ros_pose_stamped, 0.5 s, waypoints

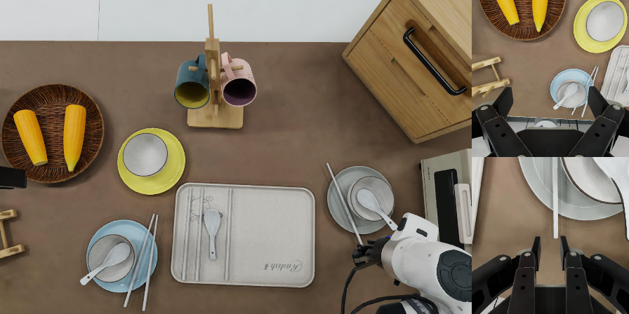R 369 -334 76, -1 0 -100, 32 -95 0, 26. L 512 389 367, 0 0 -100, 5 -100 0, 88. Camera 473 10 904, 15 -2 -99, -1 -100 2
right_pose: {position: {x: 0.3693, y: -0.3338, z: 0.0760}, orientation: {x: 0.987, y: 0.160, z: -0.006, w: 0.000}}
right_gripper: {position: 0.0259}
left_pose: {position: {x: 0.5120, y: 0.3886, z: 0.3670}, orientation: {x: -1.000, y: -0.026, z: -0.002, w: 0.002}}
left_gripper: {position: 0.0876}

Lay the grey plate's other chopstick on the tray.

right_pose: {position: {x: 0.3734, y: -0.3416, z: 0.0556}, orientation: {x: 0.984, y: 0.177, z: -0.001, w: 0.001}}
